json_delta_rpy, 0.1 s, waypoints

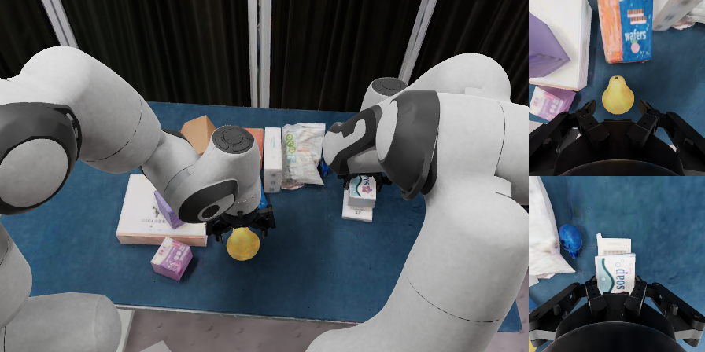R 545 -235 39, -1 0 -100, -1 -100 0, 61. L 347 26 73, -1 0 -100, 27 -96 0, 85. Camera -150 -105 1007, 58 9 -81, 15 -99 -1

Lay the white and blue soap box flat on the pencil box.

{"right": {"position": {"x": 2.2, "y": 0.2, "z": -6.3}, "rotation": {"roll": 0.0, "pitch": -0.3, "yaw": 0.0}, "grip": 0.47}, "left": {"position": {"x": 0.0, "y": 0.0, "z": -15.0}, "rotation": {"roll": -0.2, "pitch": -0.4, "yaw": -0.3}}}
